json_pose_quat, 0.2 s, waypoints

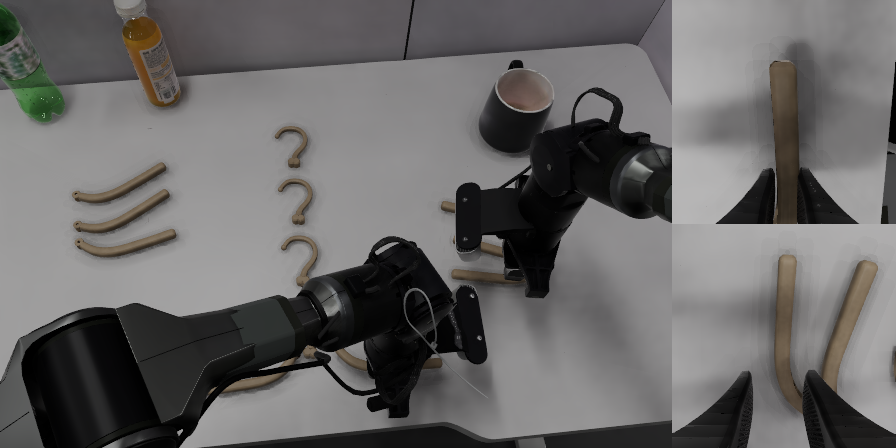R 298 -255 68, -1 0 -100, 99 -15 -1, 26. L 192 -91 34, -1 1 -100, -100 3 1, 12. Camera 6 -18 714, 49 -4 -87, -7 -100 0
{"right": {"position": [0.298, -0.255, 0.068], "rotation": [0.002, -0.758, -0.652, 0.002], "gripper": 0.026}, "left": {"position": [0.192, -0.091, 0.034], "rotation": [0.002, 0.696, -0.718, -0.007], "gripper": 0.012}}

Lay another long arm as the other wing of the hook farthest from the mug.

{"right": {"position": [0.299, -0.256, 0.068], "rotation": [0.001, -0.759, -0.651, 0.000]}, "left": {"position": [0.190, -0.088, 0.019], "rotation": [0.004, 0.699, -0.715, -0.002], "gripper": 0.000}}
